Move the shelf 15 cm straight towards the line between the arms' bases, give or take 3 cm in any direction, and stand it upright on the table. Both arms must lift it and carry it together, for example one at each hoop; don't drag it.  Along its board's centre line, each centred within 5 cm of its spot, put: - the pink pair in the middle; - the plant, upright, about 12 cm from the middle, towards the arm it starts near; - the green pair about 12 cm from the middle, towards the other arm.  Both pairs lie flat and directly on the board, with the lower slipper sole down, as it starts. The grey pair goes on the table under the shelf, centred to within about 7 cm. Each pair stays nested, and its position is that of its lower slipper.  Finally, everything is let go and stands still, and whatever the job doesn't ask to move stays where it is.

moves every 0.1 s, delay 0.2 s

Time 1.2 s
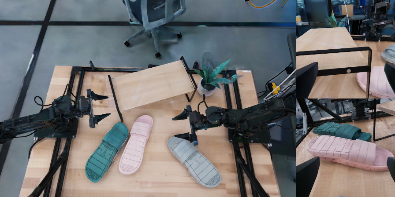C565 R527723315405531492498519598080 L456714342598506520520505402080

R466515506496506492500
R467515506496506491500
R468514507496506492500
R472513506496505493500
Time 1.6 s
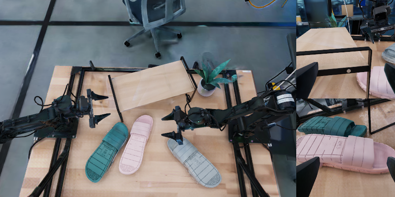C565 R514729318409542498509524597080 L456714342598506520520505402080

R476510505496504494500
R480507503497502495500
R488504502499502497500
R491503501499501498500
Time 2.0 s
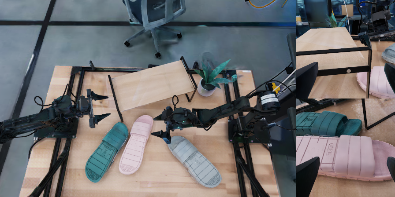C565 R505735320414551501518528594080 L456714342598506520520505402080

R491503502499501498500
R490502502498501498500
R491502501
R492501501499501499500
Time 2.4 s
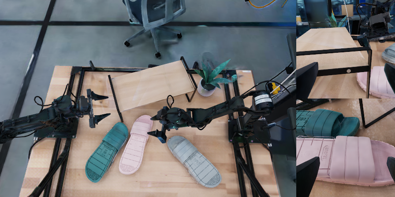C565 R502737321415553502520528594080 L456714342598506520520505402080

R494501500
R494501501499501499500
R494501500
R494499500499501499500
